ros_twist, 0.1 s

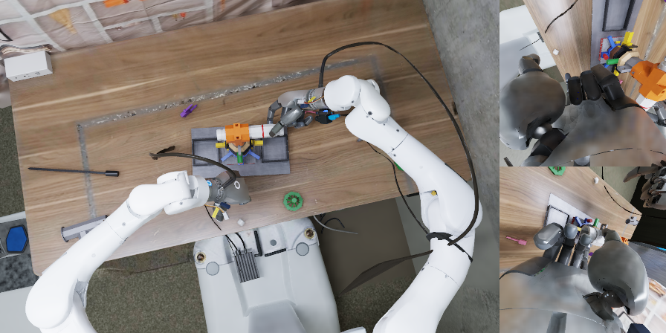R 561 -101 247, -55 57 -60, -68 11 73, 32, tips -50 -138 239, -48 -182 239, -11 -127 172, 11 -127 167, 23 -134 139. L 379 62 197, -5 34 -94, 43 -84 -33, 61, tips -80 130 220, -80 205 221, -32 148 127, -13 151 125, 2 166 111. Camera 290 20 1384, 16 -3 -99, -21 -98 0

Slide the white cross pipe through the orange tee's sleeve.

right_twist: {linear: {x: 0.002, y: 0.017, z: -0.001}, angular: {x: 0.00, y: 0.00, z: 0.00}}
right_gripper: {position: 0.000}
right_thumb: {thumb_x: 0.000, thumb_y: 0.000, thumb_z: 0.000}
right_index: {index_x: 0.000, index_y: 0.000, index_z: 0.000}
right_middle: {middle_x: 0.000, middle_y: 0.000, middle_z: 0.000}
right_ring: {ring_x: 0.000, ring_y: 0.000, ring_z: 0.000}
right_little: {little_x: 0.000, little_y: 0.000, little_z: 0.000}
left_twist: {linear: {x: 0.000, y: 0.000, z: 0.000}, angular: {x: 0.00, y: 0.00, z: 0.00}}
left_gripper: {position: 0.063}
left_thumb: {thumb_x: 0.000, thumb_y: 0.000, thumb_z: 0.000}
left_index: {index_x: 0.000, index_y: 0.000, index_z: 0.000}
left_middle: {middle_x: 0.000, middle_y: 0.000, middle_z: 0.000}
left_ring: {ring_x: 0.000, ring_y: 0.000, ring_z: 0.000}
left_little: {little_x: 0.000, little_y: 0.000, little_z: 0.000}
